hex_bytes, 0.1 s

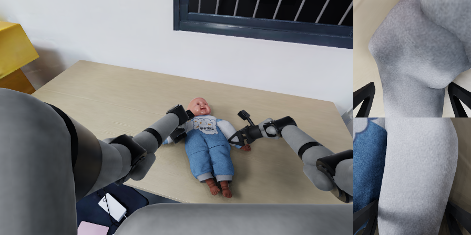R 273 657 505, -64 73 25, 68 37 63, 78. L -15 654 537, 1 95 32, 58 25 -77, 89. Base. Camera 691, 0 71 70, 100 0 0

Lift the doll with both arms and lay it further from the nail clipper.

8087F57F17FC80181220881D8087E37F980B7F9010800800800
